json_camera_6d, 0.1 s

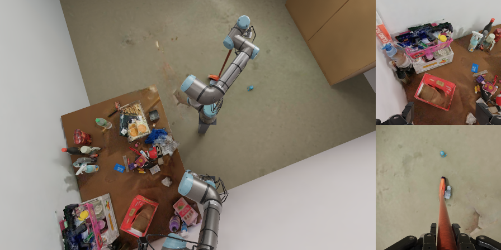R 350 -628 1435, 5 -3 100, -23 97 4, 26. L -228 576 864, -46 15 87, 4 -98 19, 88. Camera 2456, 0 -20 -98
{"right": {"position": [0.350, -0.628, 1.435], "rotation": [0.972, 0.230, -0.040, -0.228, 0.973, 0.045], "gripper": 0.026}, "left": {"position": [-0.228, 0.576, 0.864], "rotation": [-0.885, -0.128, -0.448, 0.044, -0.980, 0.193], "gripper": 0.088}}

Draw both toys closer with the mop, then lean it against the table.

{"right": {"position": [0.323, -0.552, 1.418], "rotation": [0.972, 0.230, -0.040, -0.229, 0.973, 0.022], "gripper": 0.000}, "left": {"position": [-0.228, 0.576, 0.864], "rotation": [-0.885, -0.128, -0.448, 0.044, -0.980, 0.193], "gripper": 0.088}}
